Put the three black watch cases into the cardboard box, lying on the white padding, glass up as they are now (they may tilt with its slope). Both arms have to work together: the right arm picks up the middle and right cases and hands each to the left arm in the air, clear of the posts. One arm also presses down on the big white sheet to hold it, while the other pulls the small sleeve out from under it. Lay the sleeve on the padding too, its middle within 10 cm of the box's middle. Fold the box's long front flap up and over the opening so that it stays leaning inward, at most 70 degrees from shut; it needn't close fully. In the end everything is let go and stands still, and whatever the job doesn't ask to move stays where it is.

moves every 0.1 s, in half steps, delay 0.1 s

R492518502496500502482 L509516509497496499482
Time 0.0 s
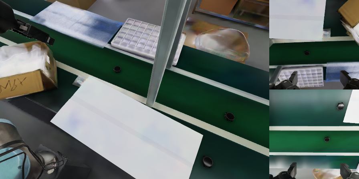C560 R626580252524586545411502545087 L428583348523587544411501545087

R484534503495500503482 L518532520494490501482
R466570507487500506482 L538568542487480502482
R452602510484500508490 L554598558481472502490
R434634514478500510493 L572630576475464503500
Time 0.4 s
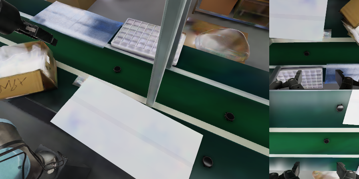C560 R624584253523587543410502545073 L430587351521588542409502542071

R423658515474500515500 L584650588472458502500
R415674516472500516500 L590664596468454502500
R410682516470500516500 L594672599468450502500
R407686518468500517500 L595676601466450503500
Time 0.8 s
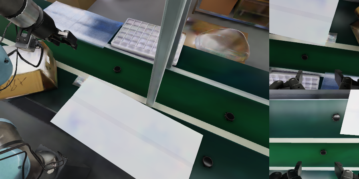C560 R616601254518592534410501544069 L439604361514593535404505526070

R407688518468498516500 L596676603468450502500
R406690516468498516500 L598676604468450502500
R406690516468498516500 L598676604468450502500
R406690516468500516500 L598676604468448502500
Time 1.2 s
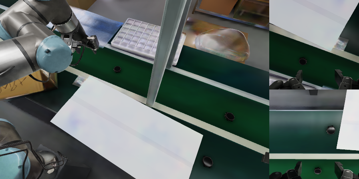C560 R605624257511597522410501544069 L451625373506597523400506505070

R406688516468500516500 L598676604466448503500
R411684514469500515500 L594674599468450502500
R416680514471500514500 L590672596469454504500
R432670510478500510500 L576668579474462501500
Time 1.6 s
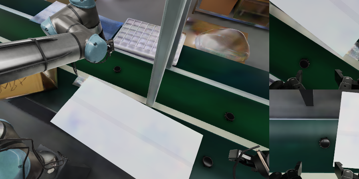C560 R594646259505599509410500543069 L463646385502599511402504483070

R446662508482500509500 L562666566479468501500
R464634504489500505500 L541642545487478500500
R479610501493500503500 L526620527492486502500
R488574499 L514582515496492500500
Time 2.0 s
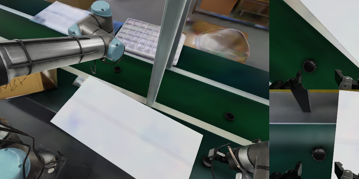C560 R587667260501600501410500543069 L471667394500600501405500468070

R493546499 L508550507
R497526499 L504528505
R497514499 L501514502
R500508500 L500508500
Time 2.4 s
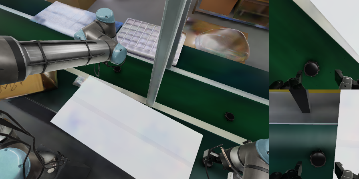C560 R586672260500600500410500543069 L472672394500600500406500467070

R500504500
hold
hold
hold
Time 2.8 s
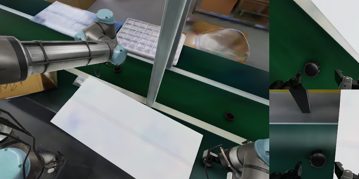C560 R586673260500600500410500543069 L472674394500600500406500466070

hold
R499520503 L506512508
R499540507 L511526515
R498566510 L517548523
R497586512 L525566530
R498584510 L521574525
R499576507 L517574521
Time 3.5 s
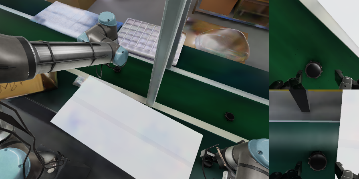C560 R586680261500600500410500543069 L473679396500600500406500466070

R500554504 L511568513
R499534503 L506560508
R500518500 L504542505
R500508500 L501530502
